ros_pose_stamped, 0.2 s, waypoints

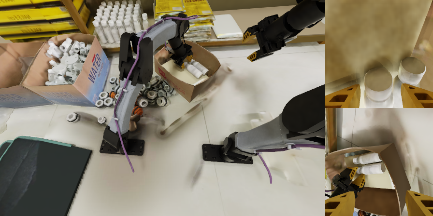R 337 -257 184, 42 19 -89, -81 -35 -46, 50. L 464 -56 -3, 8 -43 -90, 64 -67 38, 39. Camera -70 14 482, 45 8 -89, 7 -100 -5
right_pose: {position: {x: 0.3371, y: -0.2570, z: 0.1842}, orientation: {x: -0.813, y: 0.533, z: -0.128, w: 0.200}}
right_gripper: {position: 0.0497}
left_pose: {position: {x: 0.4642, y: -0.0561, z: -0.0032}, orientation: {x: 0.913, y: 0.340, z: -0.036, w: 0.221}}
left_gripper: {position: 0.0390}

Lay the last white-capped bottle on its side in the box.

right_pose: {position: {x: 0.3373, y: -0.2570, z: 0.1841}, orientation: {x: -0.813, y: 0.532, z: -0.128, w: 0.199}}
left_pose: {position: {x: 0.4604, y: -0.0439, z: 0.0320}, orientation: {x: 0.911, y: 0.338, z: -0.032, w: 0.234}}
left_gripper: {position: 0.0392}
